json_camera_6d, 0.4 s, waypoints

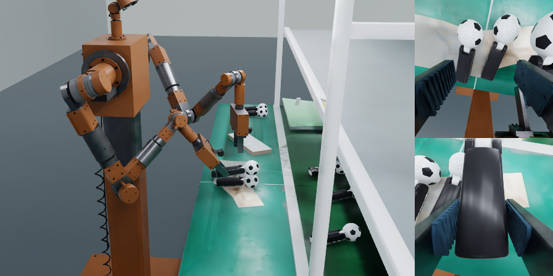R 64 129 1896, 64 69 34, 13 33 -93, 41. L 126 35 1975, 0 94 34, 14 34 -93, 62. Camera 875, 0 -94 -34
{"right": {"position": [0.064, 0.129, 1.896], "rotation": [0.757, -0.642, -0.122, 0.132, 0.334, -0.933], "gripper": 0.041}, "left": {"position": [0.126, 0.035, 1.975], "rotation": [0.991, -0.049, 0.126, 0.135, 0.336, -0.932], "gripper": 0.062}}

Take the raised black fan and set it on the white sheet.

{"right": {"position": [0.057, 0.102, 1.947], "rotation": [0.750, -0.658, -0.075, 0.208, 0.341, -0.917], "gripper": 0.000}, "left": {"position": [0.111, 0.044, 1.931], "rotation": [0.978, -0.073, 0.195, 0.208, 0.335, -0.919], "gripper": 0.062}}
